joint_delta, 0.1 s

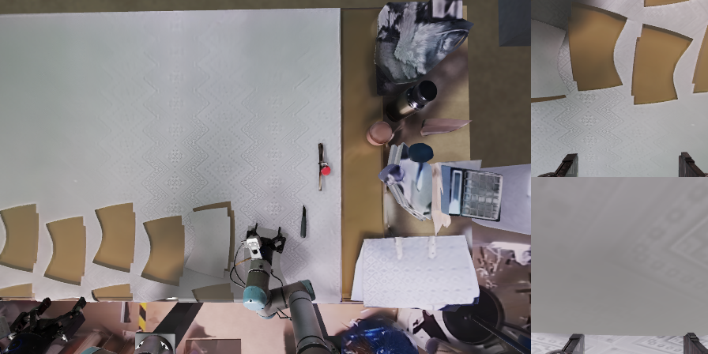R joints 107 -54 135 -212 -109 21, 512 -122 6, 69 -13 -71, 18 98 0, 88. L joints 72 -126 112 -103 -82 -16, 379 389 424, 48 0 -88, -2 100 -1, 88. Camera 672 -148 1150, 3 3 -100, 0 -100 -3

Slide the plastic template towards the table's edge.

R501498501499500500499
